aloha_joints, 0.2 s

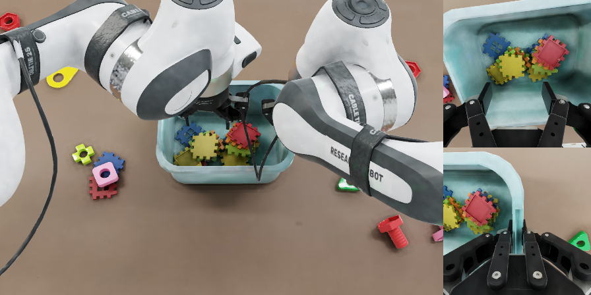R joints 15 9 12 -117 5 129 22, 507 -110 100, -1 12 -99, 6 -99 -12, 14. L joints -22 13 -20 -106 3 118 -37, 490 39 139, 0 -2 -100, -5 -100 2, 69. Camera 150 0 856, 38 2 -93, 6 -100 1
[-0.383, 0.221, -0.350, -1.844, 0.060, 2.057, -0.644, 0.79, 0.268, 0.150, 0.217, -2.049, 0.092, 2.244, 0.387, 0.16]

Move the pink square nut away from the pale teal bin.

[-0.353, 0.114, -0.327, -1.918, 0.008, 2.038, -0.665, 0.74, 0.268, 0.150, 0.217, -2.049, 0.092, 2.244, 0.387, 0.00]
